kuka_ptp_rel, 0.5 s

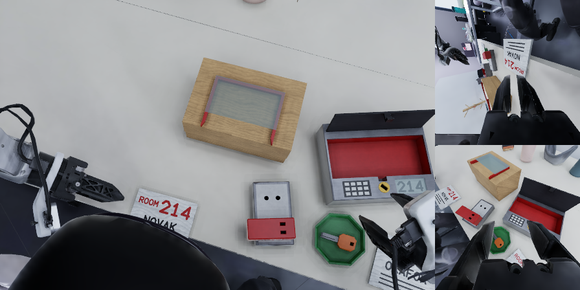R joints -112 -115 130 -13 72 -4 41, 248 -219 128, 49 62 -62, 78 -63 -1, 52. L joints -29 95 -53 -5 66 -51 41, 149 154 51, 4 -85 -53, -7 52 -85, 9. Camera 96 -36 669, 29 10 -95, 33 -94 0

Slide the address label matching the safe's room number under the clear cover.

R: GRIP(52.3)
L: PTP_REL {A1 23.18, A2 1.35, A3 -11.53, A4 -1.55, A5 -3.62, A6 35.82, A7 21.14}
L: GRIP(18.3)
